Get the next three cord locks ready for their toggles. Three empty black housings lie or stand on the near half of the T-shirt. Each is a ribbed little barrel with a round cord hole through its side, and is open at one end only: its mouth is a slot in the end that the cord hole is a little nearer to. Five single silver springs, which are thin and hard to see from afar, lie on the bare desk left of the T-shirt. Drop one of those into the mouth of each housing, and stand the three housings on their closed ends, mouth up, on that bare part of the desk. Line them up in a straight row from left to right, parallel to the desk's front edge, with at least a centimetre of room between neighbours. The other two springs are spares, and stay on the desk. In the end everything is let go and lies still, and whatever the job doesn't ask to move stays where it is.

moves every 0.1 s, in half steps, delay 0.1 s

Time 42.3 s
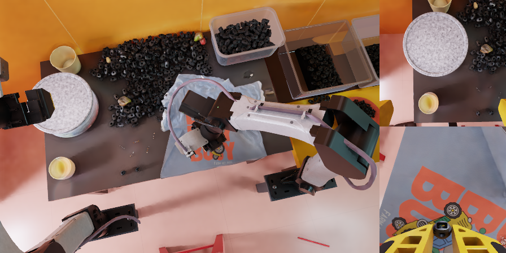C575 R510698293479597484443501582015 L411631299491588546598499520094

R429482462477504529500
R432484455473504528500
R425486451473506532500
R440488456475506526500
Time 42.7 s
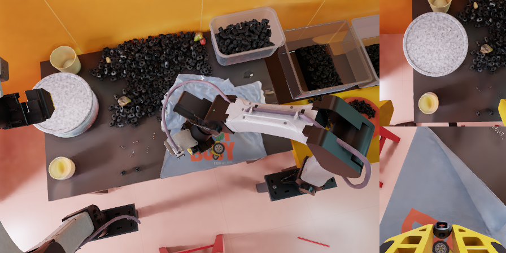C575 R497696290461589477445498584015 L411631299491588546598499520094

R450494447470504522500
R442498446470506525500
R453498452472504520500
R456500444471504520500
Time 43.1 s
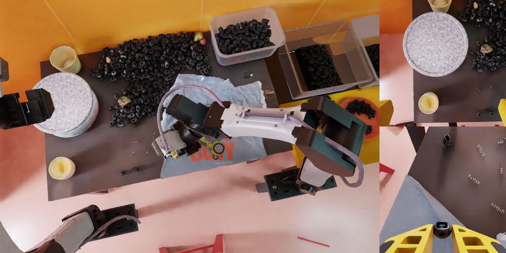C575 R486695286445578471449495586015 L411631299491588546598499520094

R446498447470504524500
R457498451473502518500
R467504452469502517500
R466500458472504522500
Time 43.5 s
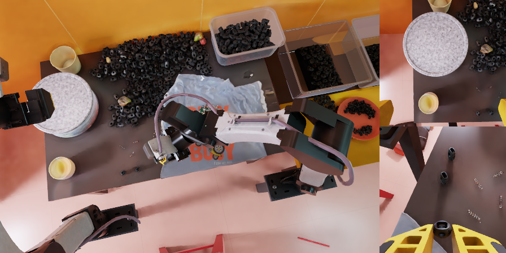C575 R476695282433566466451495587015 L411631299491588546598499520094

R474502459473502516500
R492516462474502508500
R499522469479502507500
R502522474484502501500
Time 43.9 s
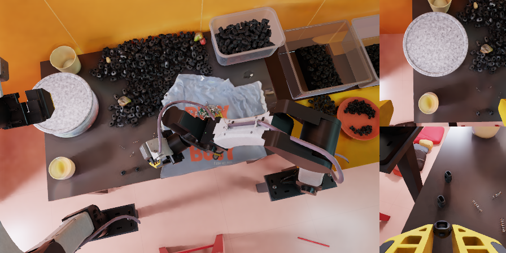C575 R471696279423552463455496589015 L411631299491588546598499520094

R506524477486500496500
R503516478492498499500
R503516482494498499500
R503518482494496497500
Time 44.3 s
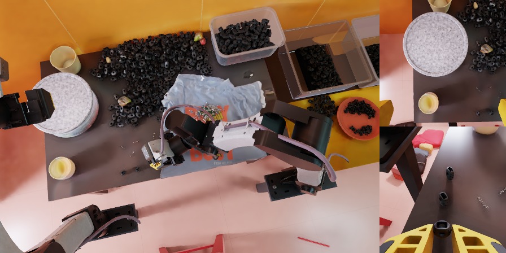C575 R471699278422550463456499590015 L411631299491588546598499520094

R503520482494496497500
R501512482
R501504482
R501500482
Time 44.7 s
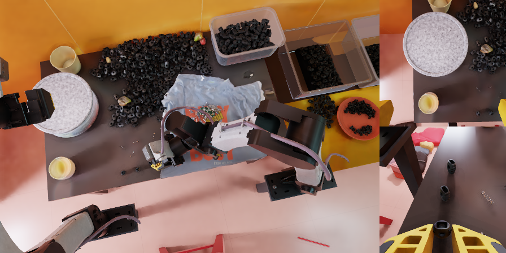C575 R471702278423551462456500590015 L411631299491588546598499520094

R503500482
R503500482
R503500482
R500500486
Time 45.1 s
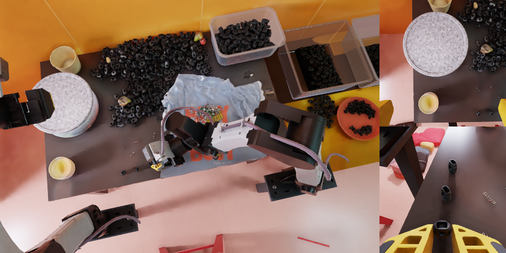C575 R471702277423551462456500590015 L411631299491588546598499520094

R499498492
hold
hold
hold
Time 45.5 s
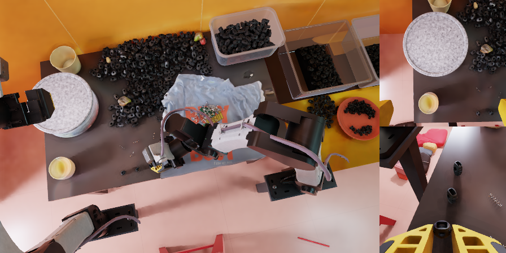C575 R471702276423550460455502589015 L411631299491588546598499520094

R500504500
R498508500
R498512498
R498516498
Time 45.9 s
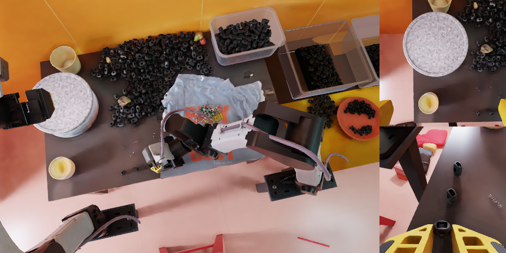C575 R471703276423550460455501589015 L411631299491588546598499520094

R498516500
R500518502
R500514502
R500508502
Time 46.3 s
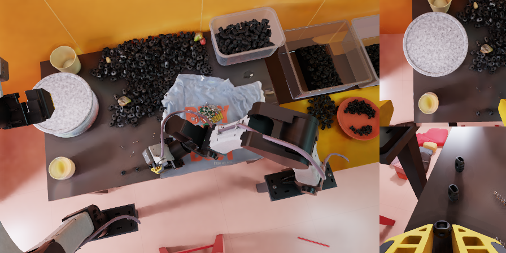C575 R471705275423550460455502589015 L411631299491588546598499520094

hold
hold
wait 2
R502502502500502500532
R502502502500502500532
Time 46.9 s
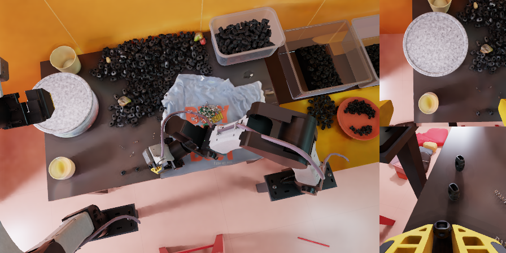C575 R471706275423550460455502589030 L411631299491588546598499520094

R500502502500500500516
R500498502
hold
R498496502
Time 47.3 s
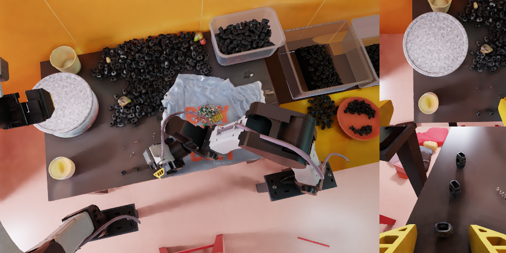C575 R471706275423550460455502589046 L411631299491588546598499520094

R498476502 L509512497504488501500
R498456502 L517522497506478501500
R497434504504504501500 L534544487508468501500
R495416507506506503500 L541554482508462501500
R486408510509508508500 L538558478506460501500
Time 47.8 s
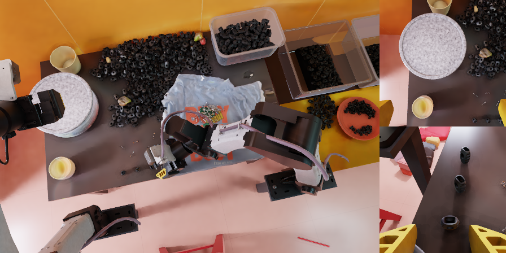C575 R473705275426554459455506589046 L416636300488586549597499525094

R499416516509512508500 L532560479506458503487
R515428521509516506500 L531564481507456505487
R530438525508518501500 L533566481507454505494
R553450533507520497500 L529564482509452506487
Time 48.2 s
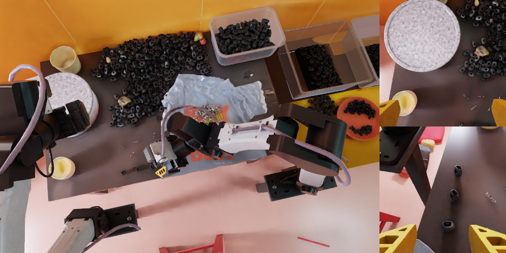C575 R475695276425555464459503591046 L426647297481585549593500537082

R567458539507520497500 L527562484511452506488
R573458548506522499500 L527560484513452508494
R549464538506516501500 L510538489513460506500
R549466536508514501500 L509538493515460506487
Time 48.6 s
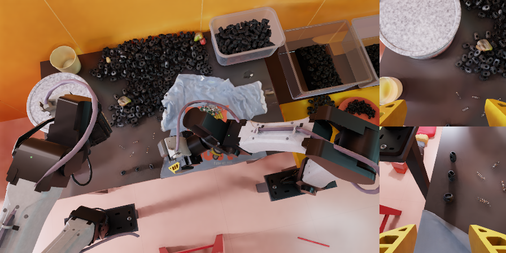C575 R486691279424558471467504594046 L435658294472584547587501550069

R561468536506516499500 L519546493515460508488
R576464543509518497500 L534562489511460510494
R551464535510512504500 L517544493511464508500
R549466534512512504500 L513542492515464508487
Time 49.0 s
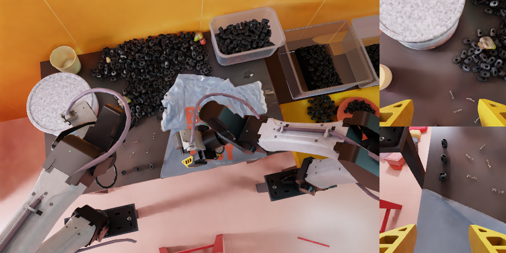C575 R496687284424561477475506597046 L441666293463582544579502561057

R563472534508512499500 L520546489515464508487
R579470539509514497500 L531560487513462510494
R550468530510510502500 L516542490513468508500
R550470526510508502500 L511542492515468508487
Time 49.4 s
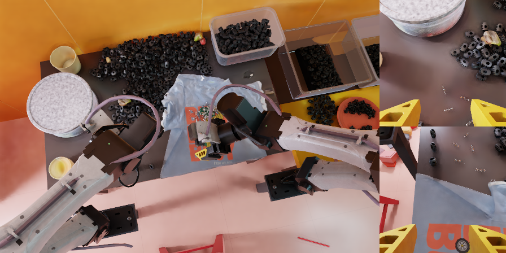C575 R506684289425564484484505599046 L448674291455579541570503571044

R562474528508508499500 L511546492515468508487
R575468536508512499500 L518560491512466512494
R549468524510506504500 L508542491511474510500
R549470522510504504500 L499546496513476508487
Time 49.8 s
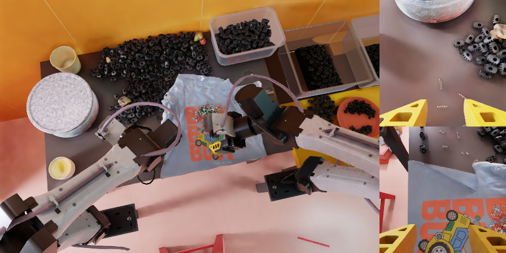C575 R517681294426567491492505600046 L452683290447577536559503580032

R561472524508506501500 L494554499513476506487
R572464532508508501500 L492574497509476508494
R545464523511502506500 L491554494505482507500
R540458527513502506500 L491544494505490507500
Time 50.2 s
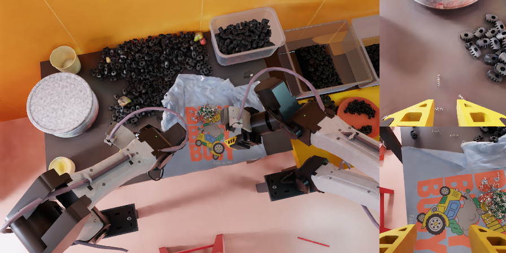C575 R529681297429570495500508600046 L453693290442575532549502587019

R550450532514504504500 L492542497505494505500
R562442540515508505500 L491552494503498507500
R537444536521500509500 L489538492501500506500
R539448535521500507500 L487518492501500508500
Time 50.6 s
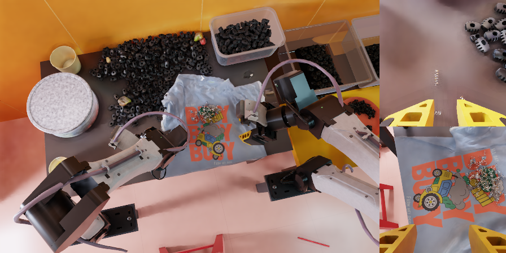C575 R540678301431573499508509599046 L453701290441574531546500589019

R551450533517502505500 L491506494501500506500
R564446541518506503500 L492504497501500506500
R541452535520500503500 L490504496501500506500
R543454537520498503500 L492504497501500506500
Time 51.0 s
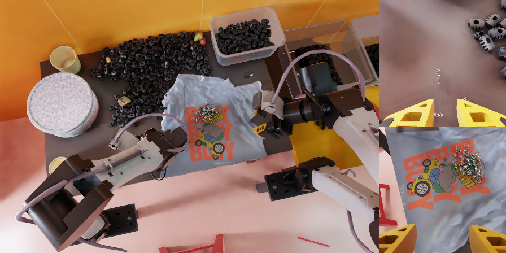C575 R549674304433574503515509598046 L452701289441574531546500589019

R555458535514502500500 L492502497
R568456541516504499500 L494500499
R545460536520498499500 L496498501
R541462533520498499500
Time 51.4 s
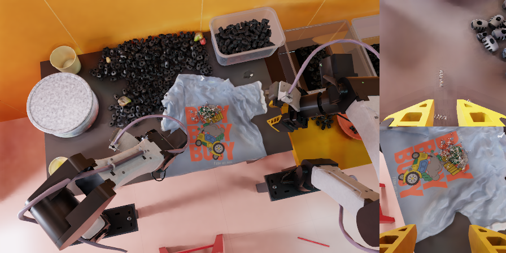C575 R558671309434575507521509597046 L452702289439573531546500589019

R542464527516500499500
R544466529514504498500
R538470526515502496500
R533472523513500496500
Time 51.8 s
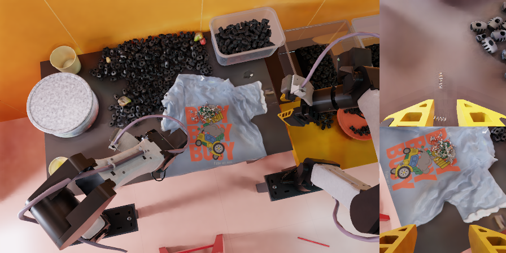C575 R565668312435576511524507597046 L452701289439572532546500589019

R529474521511500496500
R525478518511502496500
R524480516509504495500
R522480514509504493500
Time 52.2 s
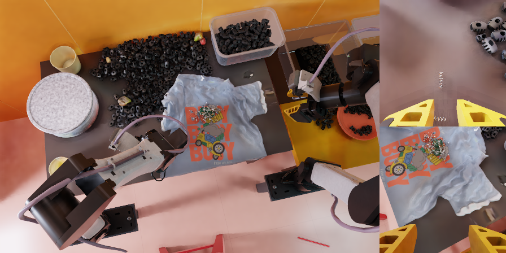C575 R569667314436576513526505596046 L452701289439572532546500589019

R522478514507506493500
R524480514507506493500
R518480511507506495500
R513484508507504497500
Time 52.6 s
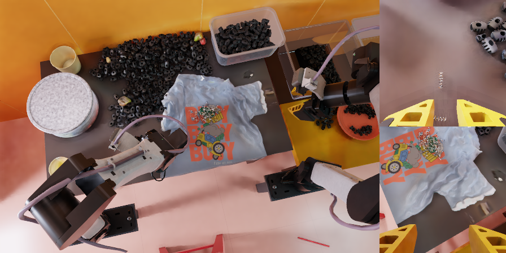C575 R572666315438577516530504595046 L452701289439572532546500589019

R509484508507502497500
R509484508507502497500
R507484507507500497500
R507482507507500497500
R505486505
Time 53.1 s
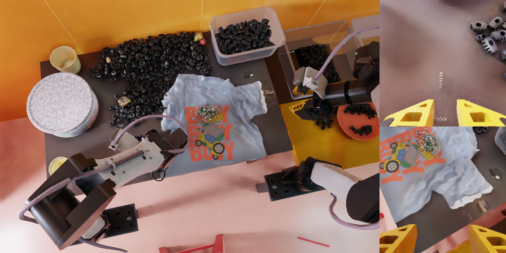C575 R572665316439578517530504595046 L452701289439572532546500589019

R504492503
R502496500
R502496500
hold
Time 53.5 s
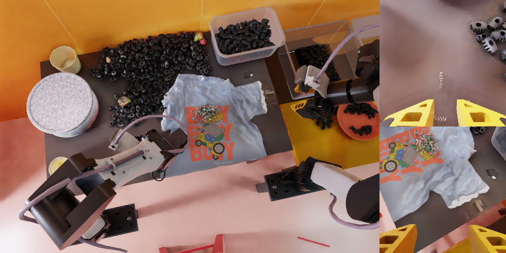C575 R573664316440578518530502595046 L452701289439572532546500589019

hold
hold
hold
L489510502
L481518505
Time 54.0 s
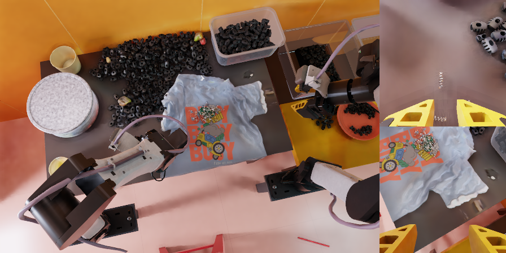C575 R573664316440578518530501595046 L452702289439572532546500589019

L475522504
L471518503
L473514504
L477512504
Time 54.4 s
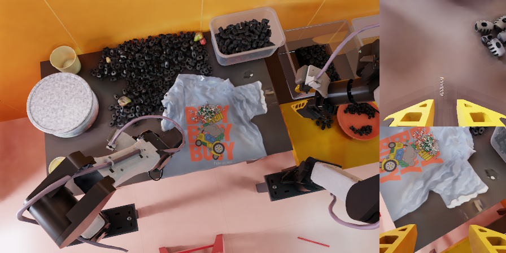C575 R573664316440578518530501595046 L449705290440573532545499589019

L481508503
L485510504
L487512504
L485516504
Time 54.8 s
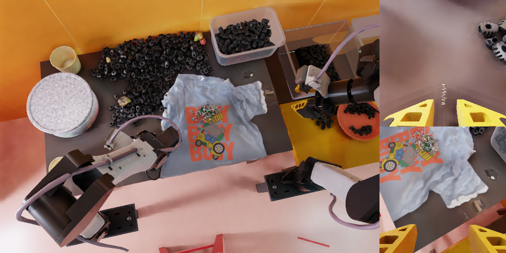C575 R573664316440578518530501595046 L448706290440573532546499589019

L486512502
L488506500
L490502500
L492500501
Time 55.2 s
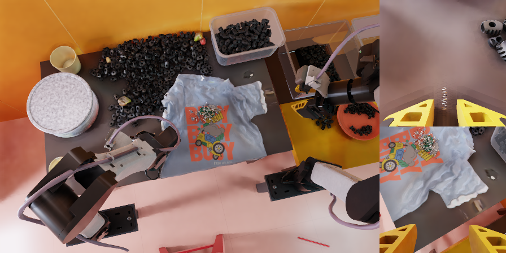C575 R573664316440578518530501595046 L447708291440573531546500589019

L492500501
L492502501
L494500501
L496500499
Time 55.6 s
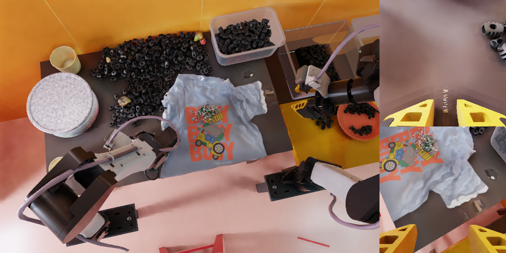C575 R573664316440578518530501595046 L446708291439573532546500589019

hold
hold
hold
L500500500498500500481
